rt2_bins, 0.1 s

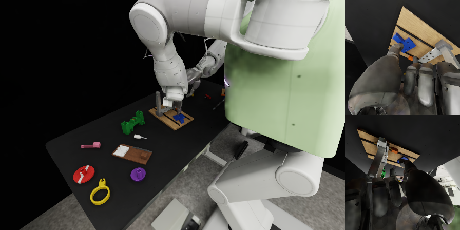R 424 -79 116, 21 28 -94, -50 -79 -35, 27, tips -45 -78 197, -43 -113 197, -24 -79 96, -4 -83 91, 16 -88 80. L 401 33 71, 0 1 -100, 90 -44 0, 47, tips -48 67 199, -47 124 199, -25 76 99, -5 79 94, 14 82 85. Camera -67 610 564, 53 -62 -57, -76 -65 0

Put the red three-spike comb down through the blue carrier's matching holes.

0 128 128 128 128 128 128 175 128 128 128 128 128 128 128 128 128 128 128 128 128 128 128 128 128 128 128 128 128 119 128 128 128 128 128 128 128 128 128 128 128 128 128 128 128
